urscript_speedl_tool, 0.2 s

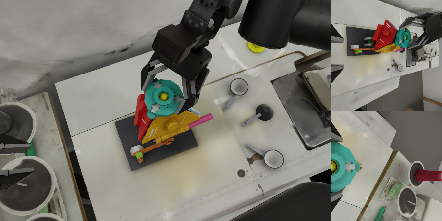R -6 534 222, -41 76 -51, -81 -4 58, 74. L -228 464 87, 67 71 22, 31 0 -95, 34. Camera 799, 0 94 35, 100 0 0

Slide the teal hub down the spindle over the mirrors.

speedl(in_tool([-0.008, 0.000, 0.007, 0.00, 0.00, 0.00]), a=5) # right
rq_move(175) # right
speedl(in_tool([0.000, 0.000, 0.000, 0.00, 0.00, 0.00]), a=5) # left
rq_move(170) # left
